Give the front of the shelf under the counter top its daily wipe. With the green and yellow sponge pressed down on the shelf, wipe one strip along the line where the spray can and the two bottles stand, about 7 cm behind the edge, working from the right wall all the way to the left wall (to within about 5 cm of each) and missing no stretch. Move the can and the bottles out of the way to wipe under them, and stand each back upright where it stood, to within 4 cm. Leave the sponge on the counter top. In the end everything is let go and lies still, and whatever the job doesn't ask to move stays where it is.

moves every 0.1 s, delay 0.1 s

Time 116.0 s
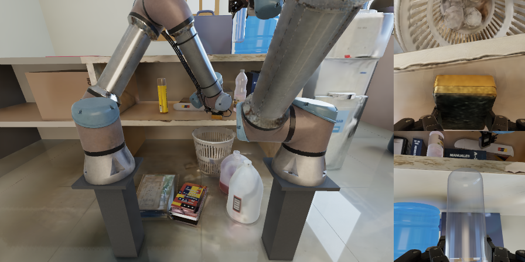C522 R546454467493531595400500493054 L532580514514576563402501521060

L469504500499495501490
L469504500499495501490
L469504500499495501490
L469504500499495501490
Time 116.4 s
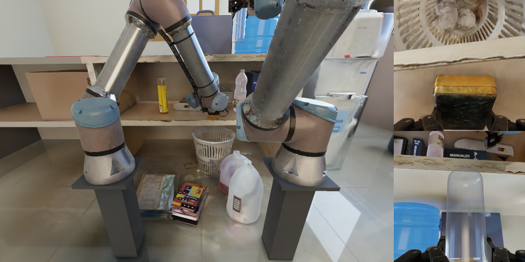C522 R546454467493531595400500493054 L526580514512576564402501517060

L470504500499495501490
L470504500499495502490
L470504499499495502490
L470504499499495502490
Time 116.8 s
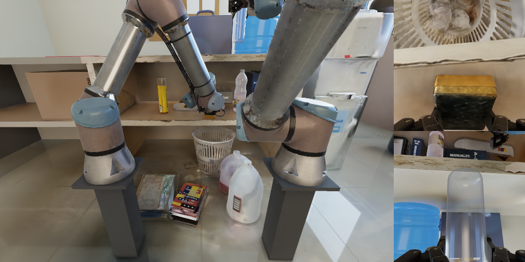C522 R546454467493531595400500493054 L521580514510576564401501514060

L469504499499495501490
L469504499500495501490
L469504499500495501490
L469504500500495501490
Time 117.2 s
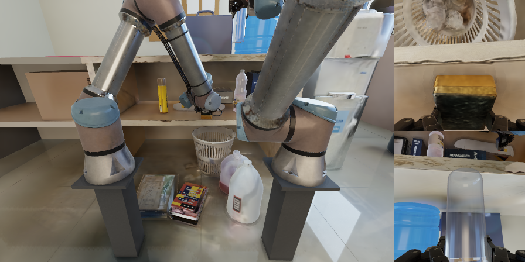C522 R546454467493531595400500493054 L514580515507576564401501510060

L469504500499495501490
L469504500499495501490
L469504499499495501490
L470504499499495501490
